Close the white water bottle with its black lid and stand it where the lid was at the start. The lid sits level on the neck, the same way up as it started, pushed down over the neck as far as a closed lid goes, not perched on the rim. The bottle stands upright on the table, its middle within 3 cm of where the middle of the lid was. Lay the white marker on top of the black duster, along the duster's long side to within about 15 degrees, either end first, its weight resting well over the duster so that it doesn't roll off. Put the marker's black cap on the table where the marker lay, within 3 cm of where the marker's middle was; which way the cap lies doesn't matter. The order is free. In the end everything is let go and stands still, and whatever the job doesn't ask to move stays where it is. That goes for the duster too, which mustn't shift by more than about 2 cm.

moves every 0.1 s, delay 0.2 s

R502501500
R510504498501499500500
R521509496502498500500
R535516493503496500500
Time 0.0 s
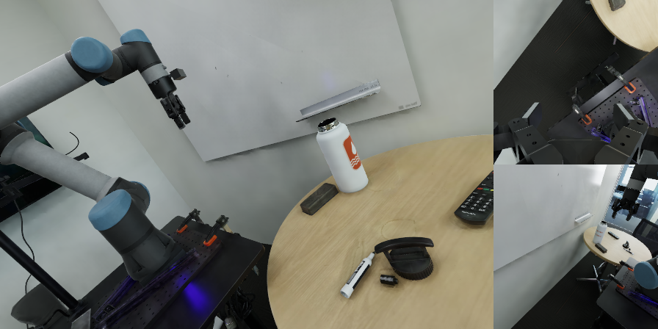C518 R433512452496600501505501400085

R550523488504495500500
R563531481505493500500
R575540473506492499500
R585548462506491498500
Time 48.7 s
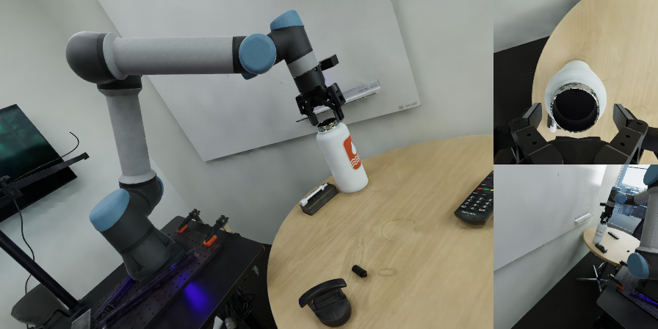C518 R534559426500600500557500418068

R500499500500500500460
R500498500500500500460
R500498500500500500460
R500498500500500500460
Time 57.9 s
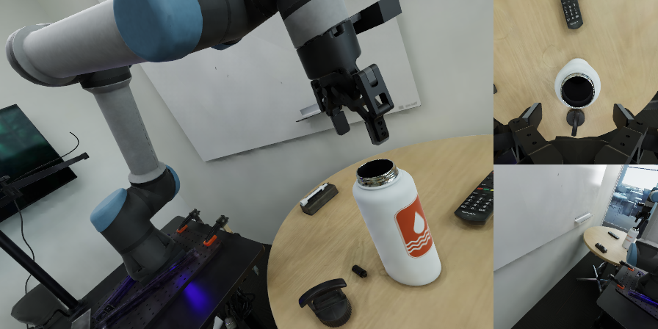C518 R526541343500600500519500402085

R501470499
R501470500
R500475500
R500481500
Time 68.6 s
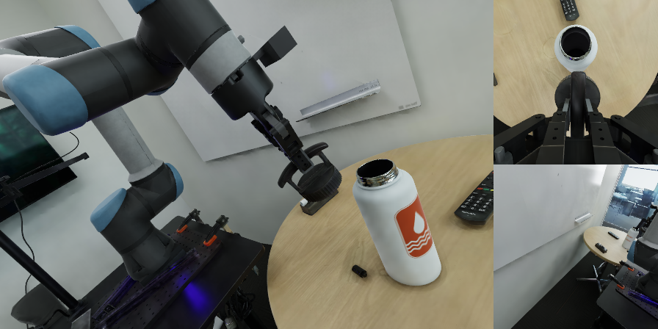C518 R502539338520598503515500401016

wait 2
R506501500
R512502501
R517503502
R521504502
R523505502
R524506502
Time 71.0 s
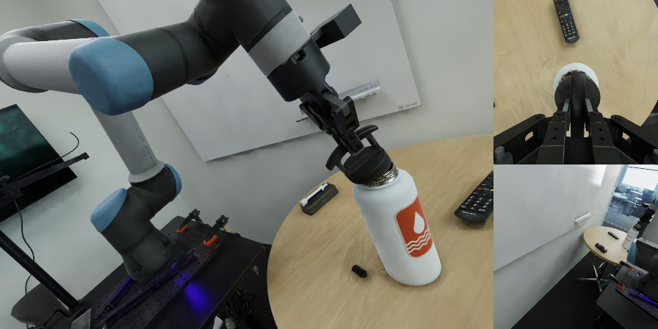C518 R522543341520598503516500401016

R508505500
R508504500
R508503500
R507503500
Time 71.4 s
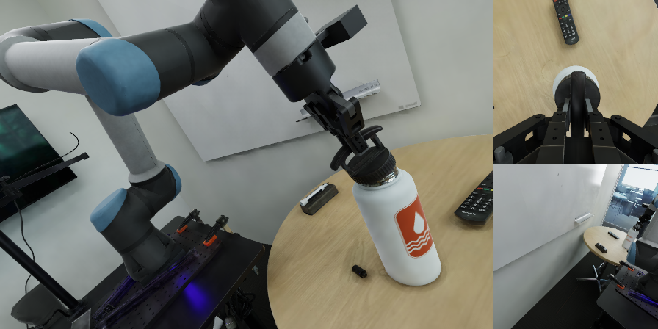C518 R524544341520598503516500401016

R506503500
R504503500500500503490
R503504501500500505490
R503504501500501506490
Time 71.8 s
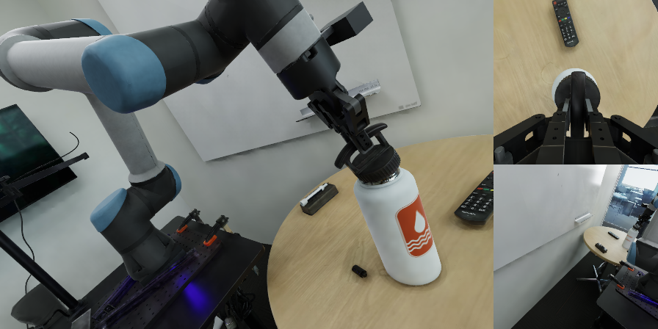C518 R525544341520598503516499401016

R503504501500501507490
R503504500499501508490
R503504500499500508490
R503504500499500509490
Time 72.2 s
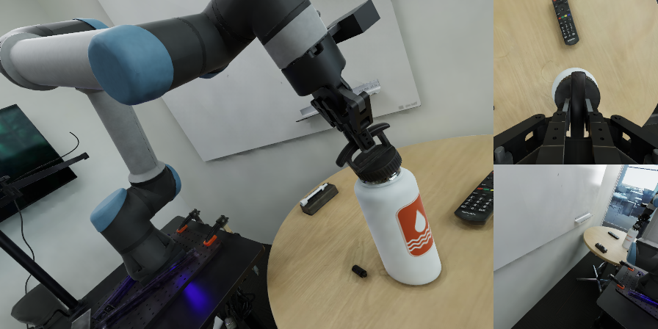C518 R526544342516599502515500401016

R503505500499500509490
R502504500499500507490
R502505500499500507490
R502504500499500506490
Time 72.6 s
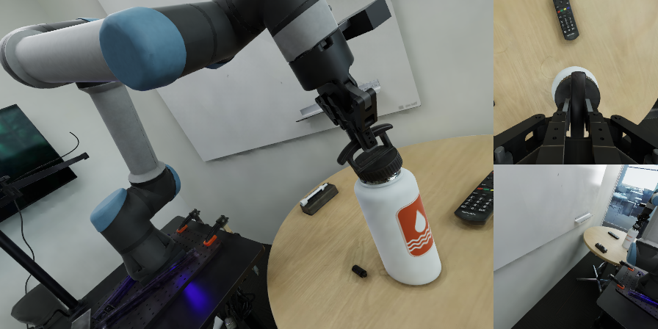C518 R527544342509600501515500401016

R502504500500500506490
R502505500500500506490
R502505500500500506490
R501505500500500505490
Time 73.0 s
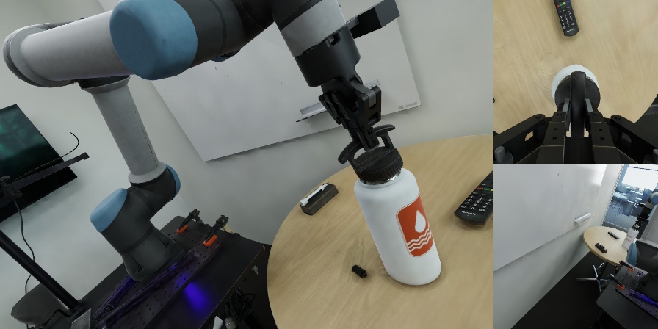C518 R527544342505600500515500401016

R500506500500500505490
R499505500500500503490
R497505500
R496505500
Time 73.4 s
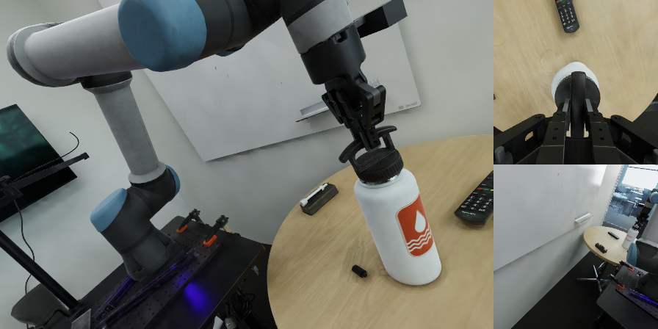C518 R528545342501600500515500401016

R497504500
R497504500
R498503499
R498502499
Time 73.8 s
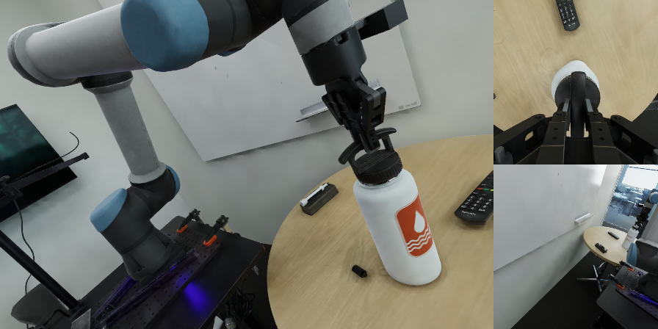C518 R527546342500600500516500401016

R498502499
R498502499
R499502499
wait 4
R500502500
R500504500
R500505500
R499505500
R499505500
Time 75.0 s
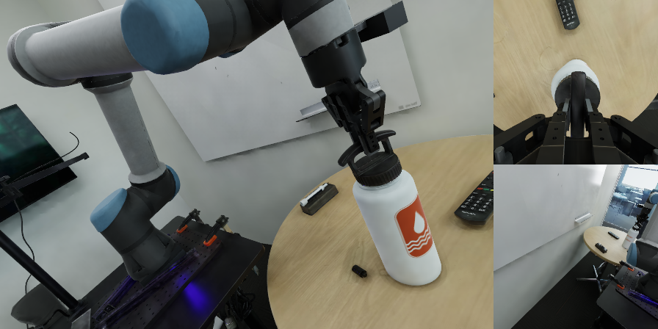C518 R527546342500600500515500401016

R499504500
R500503500500500501524
R500502500500500501524
R500501500500500500524
